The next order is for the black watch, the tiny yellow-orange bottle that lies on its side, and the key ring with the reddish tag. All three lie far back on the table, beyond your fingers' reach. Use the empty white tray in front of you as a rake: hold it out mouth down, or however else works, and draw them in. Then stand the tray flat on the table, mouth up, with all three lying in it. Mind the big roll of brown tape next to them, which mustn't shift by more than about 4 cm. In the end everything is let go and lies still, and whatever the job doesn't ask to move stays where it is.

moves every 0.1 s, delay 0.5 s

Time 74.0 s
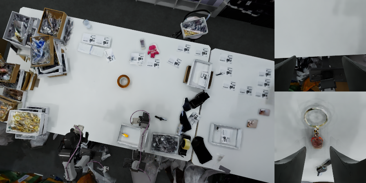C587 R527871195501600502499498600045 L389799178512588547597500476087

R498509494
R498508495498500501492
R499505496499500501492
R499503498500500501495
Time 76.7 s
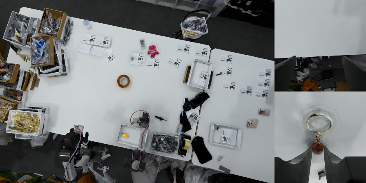C587 R526874193501600499499501600023 L389799178512588547597500476087

R461468469505510499490
R465479470503510500490
R466486472503510500490
R466489474505510500490
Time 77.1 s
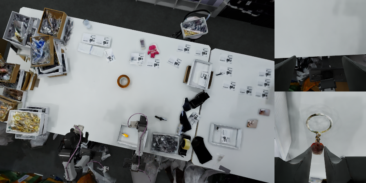C587 R517861184501600498504502600023 L389799178512588547597500476087

R467490475506510500490
R469499478505509500490
R472507483504509500490
R476511485503508500490
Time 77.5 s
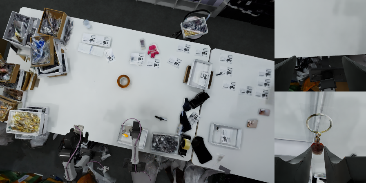C587 R504857171501600497511503599023 L389799178512588547597500476087

R483503490503507500490
R488501495504506500490
R490502501505504501490
R491504500504503501490
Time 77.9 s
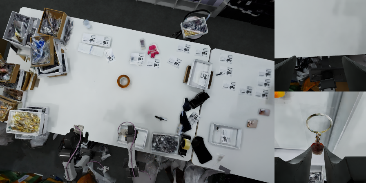C587 R496861164501600498516502599023 L389799178512588547597500476087

R491503499503503500490
R491501500502502500490
R492501500
R494502501
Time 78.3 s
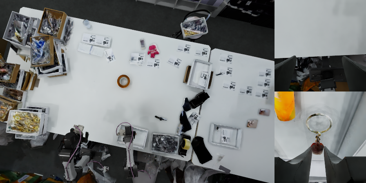C587 R493867161501600497520502598023 L389799178512588547597500476087

R495505500
R495505501
R495506501
R495503501
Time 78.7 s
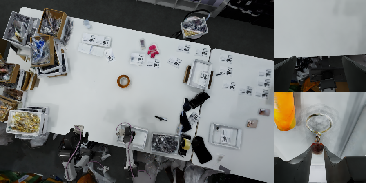C587 R492869161501600498521501598023 L389799178512588547597500476087

R495500500
R495498500
R495498501
R495498500501501500516
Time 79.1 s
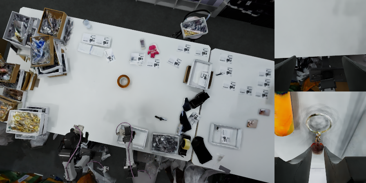C587 R492872161501600499522501598023 L389799178512588547597500476087

R495498501501501500516
R495498501501501500514
R497498503
R498498501
R499498501
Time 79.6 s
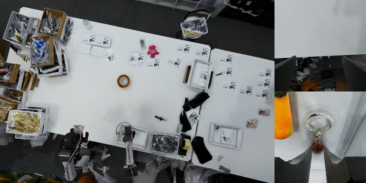C587 R491873160502600498522501598030 L389799178512588547597500476087

R499498501
R499498501
R499498501
R499498501
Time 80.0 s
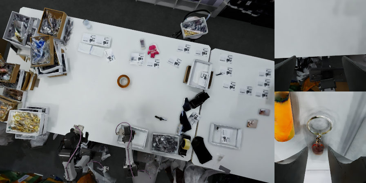C587 R491873161502600499523501597038 L389799178512588547597500476087

R499498501
R499498501
R499498501
R499498501
R500498501
R500498501
hold
hold
R500498501
R500499501
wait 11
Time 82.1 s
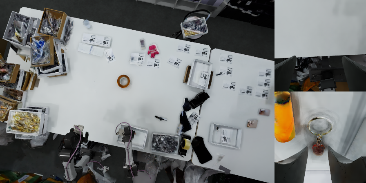C587 R490872161501600499523501597038 L389799178512588547597500476087

R503482502
R506465502
R519453512502498497500
R532451521504497496500
R542466524503497494500
R544480523501496493500
R543490521498494492500
R531500514496495493500
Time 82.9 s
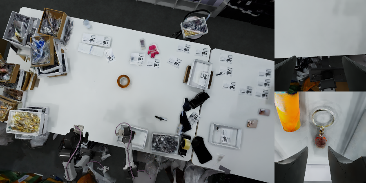C587 R491864161501600498523502597038 L389799178512588547597500476087

R532509513494495494500
R536512515493495494500
R543512519494495493500
R534512513494496494500
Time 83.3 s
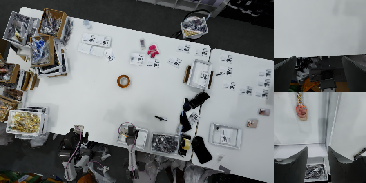C587 R503851169504600505522494597038 L389799178512588547597500476087

R534512512494495494508
R537512515494495494508
R544513518493495493505
R535514511493496494500
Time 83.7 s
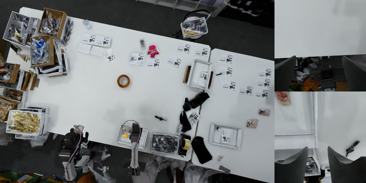C587 R513851175509600504520494598038 L389799178512588547597500476087

R534514511493495494506
R537513513494495494506
R544514516494495493500
R536516509493496494500
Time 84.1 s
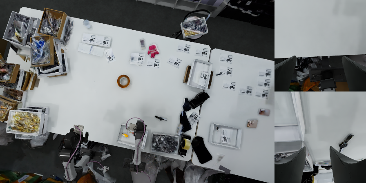C587 R524851181513599504517494598045 L389799178512588547597500476087

R535518508492496495507
R537518510493495495507
R544519514494495494500
R536519507493496495500
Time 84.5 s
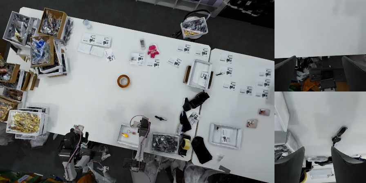C587 R534851186517598504515493599051 L389799178512588547597500476087

R532520505492496495500
R527521505493496495500
R527522506494496495500
R526522503493497496500
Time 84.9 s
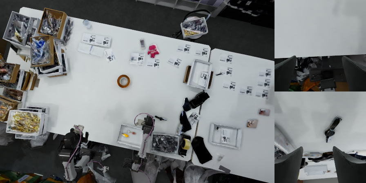C587 R546852192522597504512493599058 L389799178512588547597500476087

R523521502493497497500
R519522501493498497500
R515523499493498498500
R513524498493498498500
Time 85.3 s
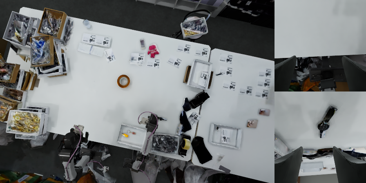C587 R552854194525597504509494599058 L389799178512588547597500476087

R513523497493499498500
R514523497493499498500
R514523498493499498500
R512523496493499498500
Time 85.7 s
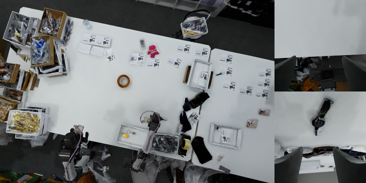C587 R557855197527596504507493600058 L389799178512588547597500476087

R509522495493500499500
R507520494493500499500
R507520494494500499500
R507520494494500499500
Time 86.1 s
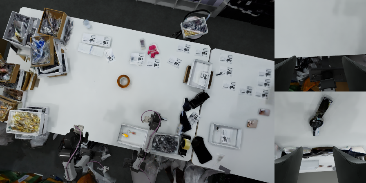C587 R559856198528596504506494600058 L389799178512588547597500476087

R506520492493500499500
R505519493493500500500
R503514495495500500500
R502505499
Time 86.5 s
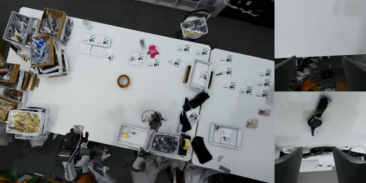C587 R560857198529596504506494600058 L389799178512588547597500476087

R502496502
R501494502
R501495502
R500497501
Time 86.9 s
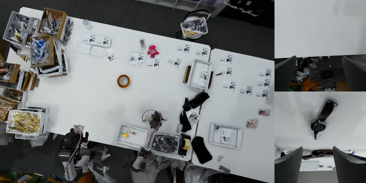C587 R561863196529596498506501600058 L389799178512588547597500476087

R500497500
R500497500
R500497500
R500497501
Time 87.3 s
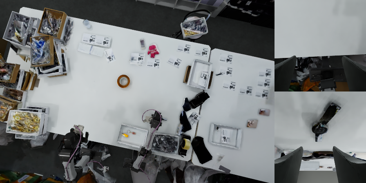C587 R562863197529596498506501600058 L389799178512588547597500476087

R500498501
R500498500
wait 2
R500509499500498504500
R500517499500496507500
R500517499500496507500
R498520499500496507500
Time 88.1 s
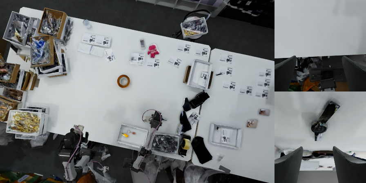C587 R562862197529596498506500600058 L389799178512588547597500476087

R495520501500496506500
R493521500499496506500
R494518500500497506500
R495514499500498505500
R496514498499499504500
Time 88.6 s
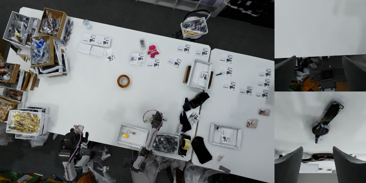C587 R564866196526597499503500600058 L389799178512588547597500476087

R496514499499499503500
R495516500500499503500
R495519499499499503500
R495517498499499503500
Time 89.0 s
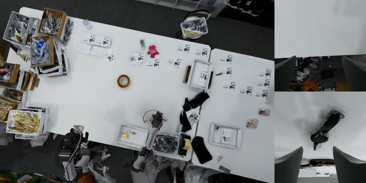C587 R563869196523597500501500600058 L389799178512588547597500476087

R495512499499499503500
R495511498499499503500
R495510498499499503500
R495510498499500503500
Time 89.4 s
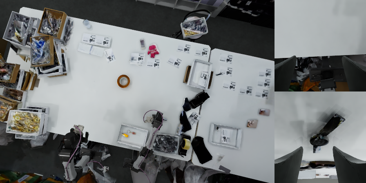C587 R564871197522597500501500600058 L389799178512588547597500476087

R496509498
R497507499499500502494
R498506499499500502494
R499505499
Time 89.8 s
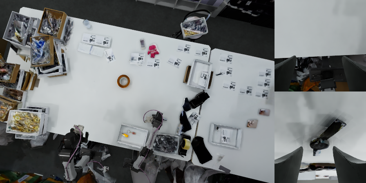C587 R563872197522597500500500600058 L389799178512588547597500476087

R499504499
R499504499
R500504499
R500504500499500500460
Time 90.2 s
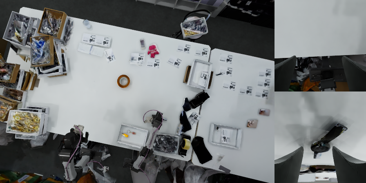C587 R563873197521598500500500600052 L389799178512588547597500476087

R500503501500500500460
R500501500500500499463
R500501500500500499463
R500501499499500500463
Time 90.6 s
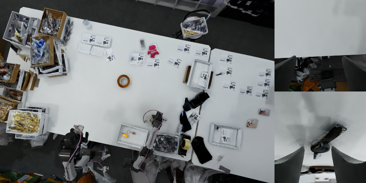C587 R562873197520598500500500600052 L389799178512588547597500476087

hold
hold
hold
hold
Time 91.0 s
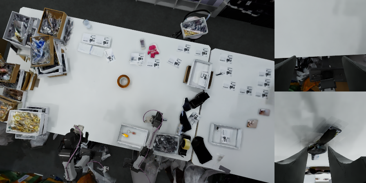C587 R562874197520598501500499600038 L389799178512588547597500476087

R496488498
R491475495
R479460491501501500490
R469446488503502499490
R461441487505502498490
R459440489508502498490
R461448486507502498490
R463460483506503499490
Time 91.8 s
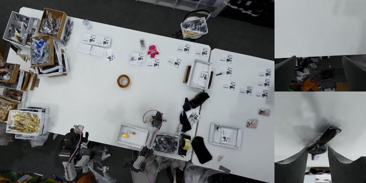C587 R561874194518598496500504600038 L389799178512588547597500476087

R461469481505504500490
R459473481505504501490
R457471484506504501490
R457470486508504501490
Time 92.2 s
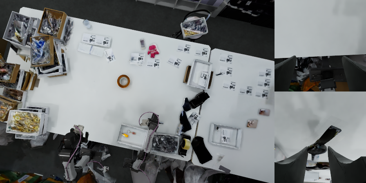C587 R549863188518598495500505600038 L389799178512588547597500476087

R455470486508504501490
R456472484509504501490
R456473482509504501490
R458474480508504501490
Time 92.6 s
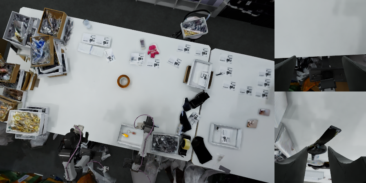C587 R537860181516598491501509600038 L389799178512588547597500476087

R461478477508504500490
R464483472508504500490
R466486469508504500490
R470490467507504501490
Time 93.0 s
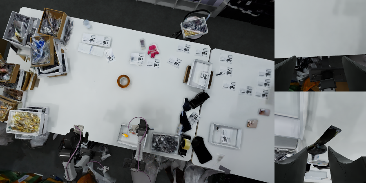C587 R524857175516598493502507600038 L389799178512588547597500476087

R474494466507504502490
R476499464506504502490
R478506465505504503490
R480511468505504504490
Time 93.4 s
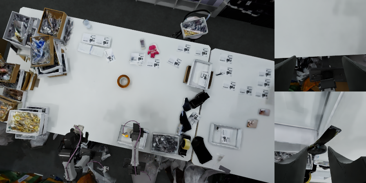C587 R512855166516598494503505600038 L389799178512588547597500476087

R483512471505504504490
R487505481505504504490
R491505488505503503490
R493507494506502503490
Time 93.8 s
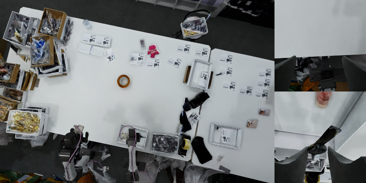C587 R505858155516599495505504600038 L389799178512588547597500476087

R494509493505501502490
R494507493504501502490
R494503495504501502490
R494502497504501502490
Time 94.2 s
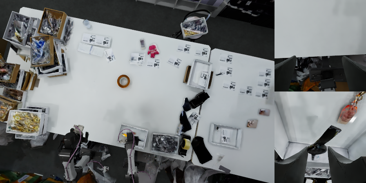C587 R502864148514599495508504600038 L389799178512588547597500476087

R494502499504501502490
R495503499504500502490
R495505498503500502490
R495506497503500502490
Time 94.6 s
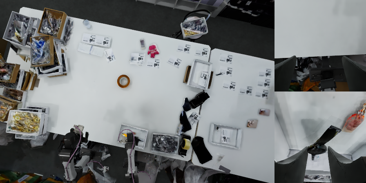C587 R502868146514599495508504600038 L389799178512588547597500476087

R495504497
R495501497
R495500497
R495499498
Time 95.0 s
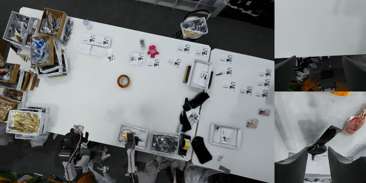C587 R502870146513599497509502600038 L389799178512588547597500476087

R495499498
R495499498501500501515
R496498499502500501515
R497497500502500501513
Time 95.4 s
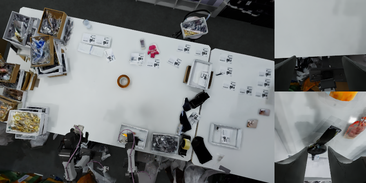C587 R502872146513599498509501600038 L389799178512588547597500476087

R499497500
R499496501
R499497501
hold
hold
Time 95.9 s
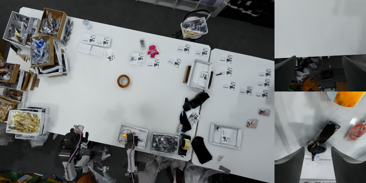C587 R501872145513599497508502600051 L389799178512588547597500476087

hold
hold
R501483500
R501466499
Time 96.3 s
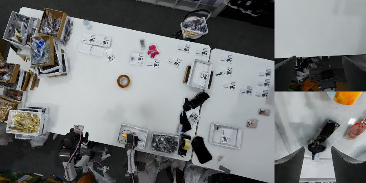C587 R501871145512599499509500600051 L389799178512588547597500476087

R506449498503503500500
R511441501508506500500
R519441492509509499507
R525444485508512499507
R527449482508512498519
R525453483508511497515
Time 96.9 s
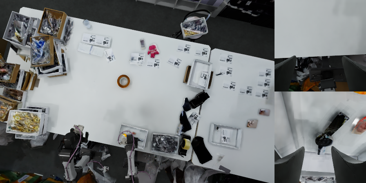C587 R501864142512599496509503600051 L389799178512588547597500476087

R521462487507509497522
R519469491506508497514
R514480496503505497508
R510487500502503497500
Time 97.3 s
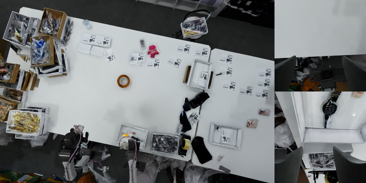C587 R507846135512599501519497598064 L389799178512588547597500476087

R507492503501502497500
R507492503501502498500
R507492503501502498500
R507492503501502498500
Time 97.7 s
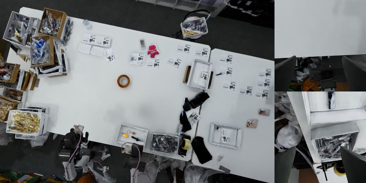C587 R511837130512599506526491596086 L389799178512588547597500476087

R506495503
R504498501
R502499500
R501500501
hold
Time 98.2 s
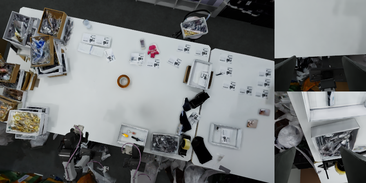C587 R512835130513599507528490596086 L389799178512588547597500476087

hold
hold
hold
hold
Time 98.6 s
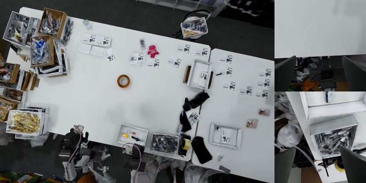C587 R513834131514599507528489595086 L389799178512588547597500476087

hold
hold
hold
hold
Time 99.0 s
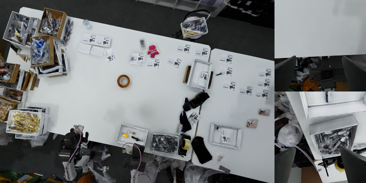C587 R513834131514599507528490595086 L389799178512588547597500476087

hold
hold
hold
hold
